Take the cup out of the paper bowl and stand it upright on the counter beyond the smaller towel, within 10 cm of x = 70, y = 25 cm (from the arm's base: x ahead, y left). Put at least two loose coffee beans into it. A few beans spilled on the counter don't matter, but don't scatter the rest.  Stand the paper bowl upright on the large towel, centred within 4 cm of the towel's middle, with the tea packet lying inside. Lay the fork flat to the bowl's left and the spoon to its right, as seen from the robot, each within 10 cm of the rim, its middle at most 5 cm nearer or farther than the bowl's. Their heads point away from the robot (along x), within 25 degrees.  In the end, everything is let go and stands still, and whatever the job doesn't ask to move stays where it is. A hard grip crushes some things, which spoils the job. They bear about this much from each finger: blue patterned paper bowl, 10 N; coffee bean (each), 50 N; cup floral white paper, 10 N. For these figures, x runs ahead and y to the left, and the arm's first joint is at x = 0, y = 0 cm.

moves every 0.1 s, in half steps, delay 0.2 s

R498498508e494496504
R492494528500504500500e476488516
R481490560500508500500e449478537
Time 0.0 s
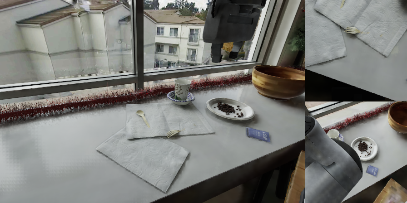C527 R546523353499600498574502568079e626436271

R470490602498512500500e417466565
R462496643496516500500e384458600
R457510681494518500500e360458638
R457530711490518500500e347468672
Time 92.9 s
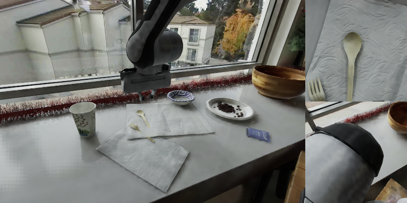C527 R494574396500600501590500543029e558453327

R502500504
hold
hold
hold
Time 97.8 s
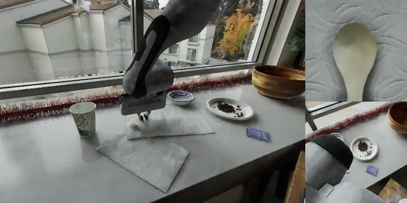C527 R490601399500600500592500540010e547470336

R504488496
R504474498
R504442498
R504410496
R506390494
R514384490
R520412488498500494500
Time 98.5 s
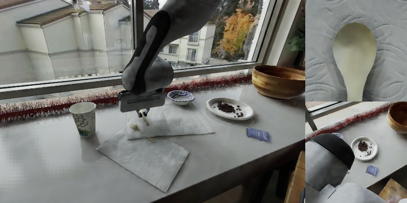C527 R488596400498600501592502540010e548468335

R524444486498500492500
R524474484500500490500
R524490486500500490500
R522494488500500490500
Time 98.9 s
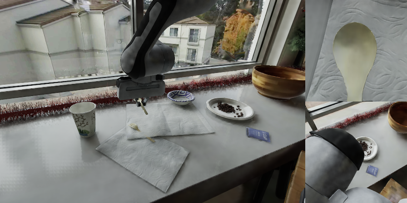C527 R488584400496600500592504539010e552461333

R518492490500500490500
R516488492500500492500
R514488492502500492500
R514488492502500492500
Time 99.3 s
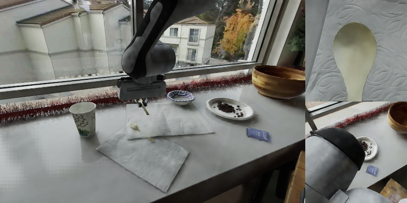C527 R489585400496600499592503539010e553461332

R514488492502500492500
R514488492502500492500
R514488492502500492500
R512488492500500492500
R510488492500502494500
R506490494
R504494496
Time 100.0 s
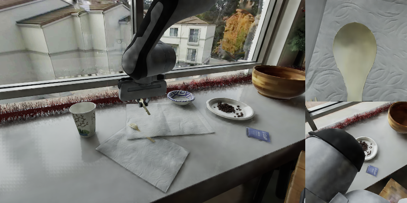C527 R490584399499600500591501541010e552460331

R504496498
R504498498
hold
hold
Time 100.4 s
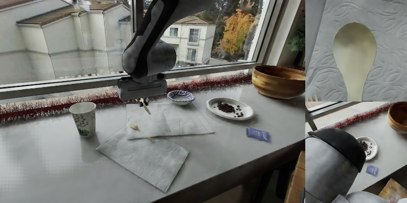C527 R490583399500600500592500540010e553460331

hold
hold
R524500506500496500500
R548500515500492500500
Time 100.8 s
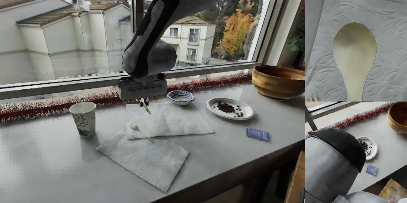C527 R490583399500600500592500540010e553460331

R574502521500480500500
R590500529500470502500
R590500531500466504500
R592500531500464506500
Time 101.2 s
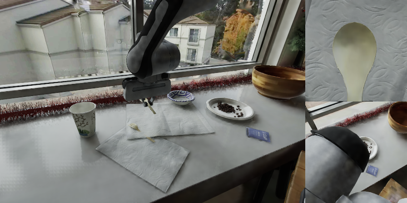C527 R497584400502600500590498543010e555458331

R590500529500460506500
R582500525500462508500
R580500523502460508500
R582500523502460508500
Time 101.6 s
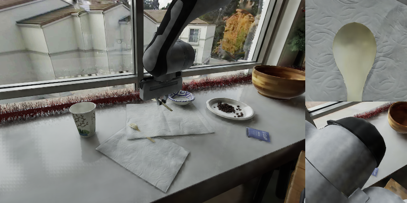C527 R512584405504600499582498557010e560455334

R578502523502460508500
R580506525502462508500
R580512527502462508500
R576516525502464506500
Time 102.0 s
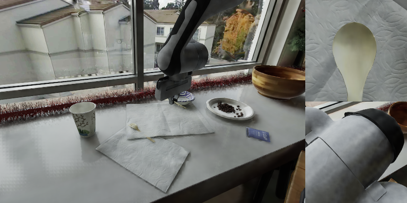C527 R525584409503600499571499570010e566453337

R554536519502474506500
R530552514502482506500
R510562510504488506500
R498566510504490506500
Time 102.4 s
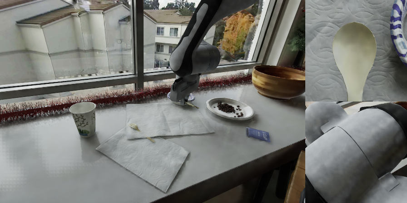C527 R537586412503600498562499579010e571453340

R494564512504492506500
R494550514502494506500
R496540522502496506500
R496532530502496506500
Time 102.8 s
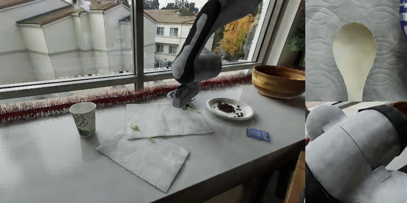C527 R539592411503600499560499580010e570455342

R493528536504496508500
R493530538504496508500
R493532538504496508500
R493534538502496506500
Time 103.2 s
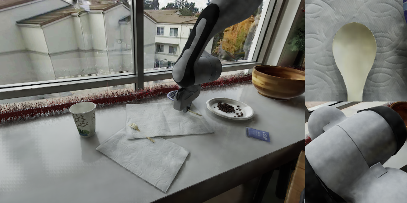C527 R540596411503600499560499580010e570457344

R491532534502494506500
R488528530502494506500
R488524526502496506500
R486520524502496508500
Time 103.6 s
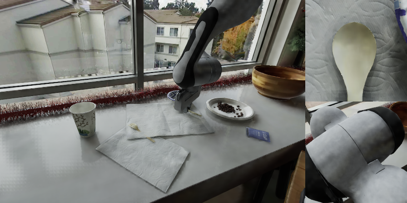C527 R541597413503600499559499580010e570459346

R488518522502496508500
R488518522502496508500
R488518522502496506500
R488518522502496506500
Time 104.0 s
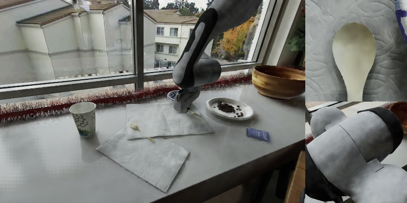C527 R541598413503600499559499581010e570459346

R488518522502496506500
R488518522502496506500
R488518522502496506500
R488518522502496506500
R490518520502496506500
R494514514
R496510508
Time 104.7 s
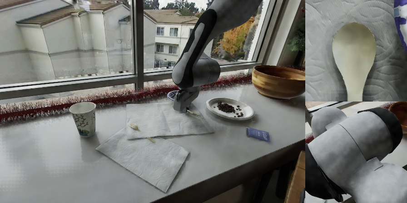C527 R540599415502600499558500581010e570460347

R496504504
R496500500
R496498500
R496498500
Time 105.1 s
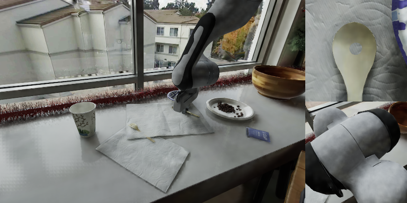C527 R540600416501600499557500582010e570462349

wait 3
R498498500500502502511
R498498500500502502511
R500498500500502502508
hold
hold
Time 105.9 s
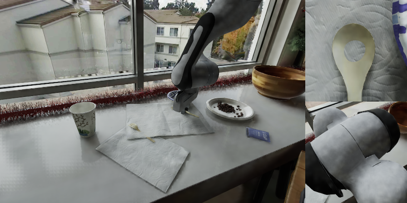C527 R539600416501600500558500582020e570462349

hold
R500482498
R500468498
R500434498
R500402496
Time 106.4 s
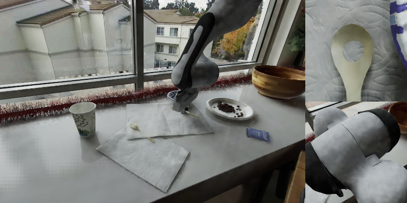C527 R539600417500600500558500581020e570462349

R494384498506508494513
R490376498512518486513
R478394500518530476508
R462416501520536472500
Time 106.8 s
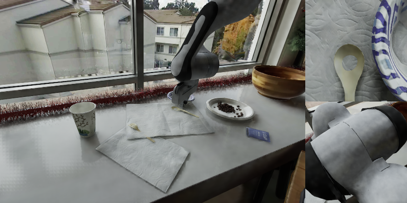C527 R537590420499600503559498581028e571457345

R446442507522540468500
R440460521522542468500
R460476523518532474500
R466486531516530474500
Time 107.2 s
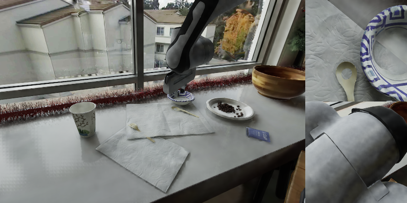C527 R530578422510599512570484570033e567453337

R475492536514530474500
R477490538514528474500
R478490532514524476500
R480488528512518478500
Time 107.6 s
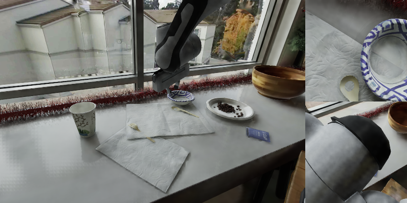C527 R523576424520597516577474559033e560456334

R484488522510516482500
R488488520510514484500
R490486520510512484500
R492486518508512484500
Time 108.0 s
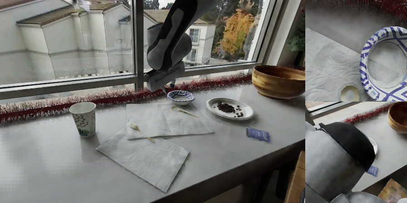C527 R519575427527595518579468553033e555460334

R492486518508512484500
R492486516508512484500
R496486514508510486500
R500488510508508488500
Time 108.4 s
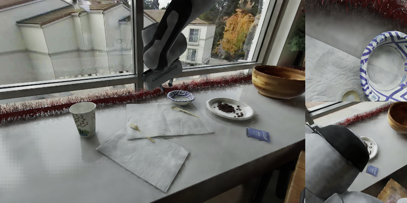C527 R517575429530594518580465550033e553462334

R506488506506506488500
R508488504506506490500
R510486504506506490500
R508486504506506490500
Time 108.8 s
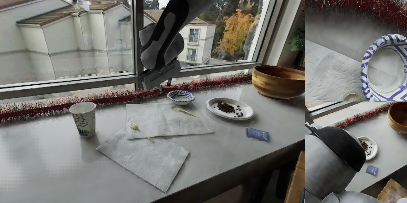C527 R516575430531593518580464549033e552464335

R508486504506506490500
R508486504506506490500
R508486504506506490500
R508488502506506490500
R506490502506506492500
R502494500504504494500
R502496500
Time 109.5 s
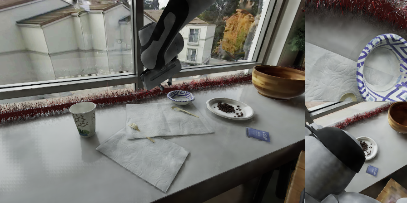C527 R516574431533592519580462547033e551464334

R504498500
R504498502
R504498500
R504496500
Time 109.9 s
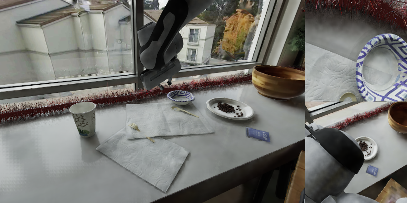C527 R516573431534592520579460546033e551464334

R502496500
R502496500
R502496500
R504496500
R504498500
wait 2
R506516510
R512534522
R518558532
R521572538
R515562534
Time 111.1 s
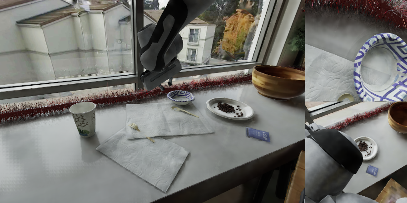C527 R517575431536591520579459545033e550465334

R514560530
R510554524500498506500
R506548520500498508500
R504542516500500508500
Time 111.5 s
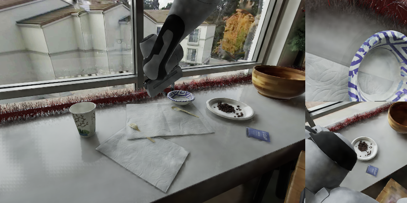C527 R521584435539590520578456545033e548471338

R502536514498500508500
R500532512498500510500
R500528512498500510500
R500526510498500510500
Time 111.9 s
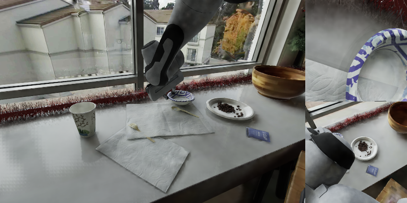C527 R523589437540589521577455545033e547475340

R500526510498500510500
R498526508498500510500
R496524508498500510500
R494518506498500510500
